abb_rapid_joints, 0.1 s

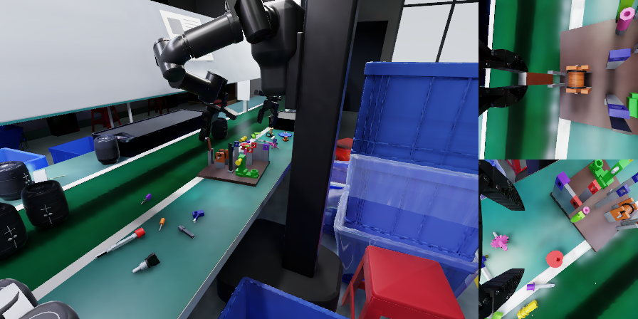R joints 65 -41 -18 -148 11 48 44, 136 -301 156, 17 25 -95, 82 -57 0, 105. L joints -71 32 -116 -119 -54 21 -75, 336 46 158, 34 4 -94, -11 99 0, 24. Camera -341 1039 533, 40 -83 -38, -90 -43 0
T_ROB_R: MoveAbsJ [65.3,-41.3,-17.9,-147.9,11.2,47.7,43.9], vmax, fine, tool0;
T_ROB_R: g_MoveTo 105.2;
T_ROB_L: MoveAbsJ [-70.5,32.1,-115.5,-118.8,-54.1,20.7,-75.3], vmax, fine, tool0;
T_ROB_L: g_MoveTo 24.0;

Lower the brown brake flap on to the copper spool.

T_ROB_L: MoveAbsJ [-70.6,32.3,-115.1,-119.3,-53.1,20.3,-75.6], vmax, fine, tool0;
T_ROB_L: g_MoveTo 0.0;
